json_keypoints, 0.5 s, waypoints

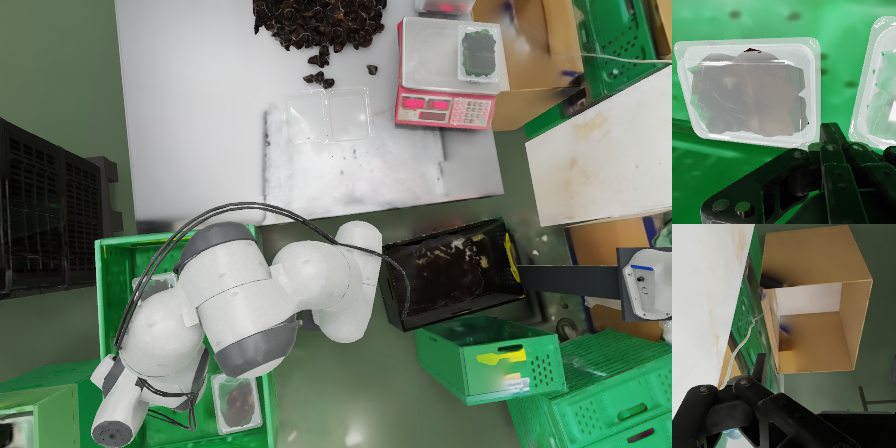R 346 -446 395, 46 0 -89, 1 100 1, 88. L -177 1012 65, 28 14 -95, -95 -9 -29, 1. Camera 37 617 1165, 10 -9 -99, -1 -100 9
{"right": {"points": [290.0, -446.3, 501.5, 345.3, -499.7, 394.8, 346.1, -392.1, 395.6]}, "left": {"points": [-210.0, 994.6, 178.7, -187.1, 1010.8, 61.5, -166.6, 1012.8, 67.7]}}

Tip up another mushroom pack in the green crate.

{"left": {"points": [-198.7, 1002.7, 141.0, -184.6, 1018.7, 22.4, -163.5, 1020.8, 27.2]}}
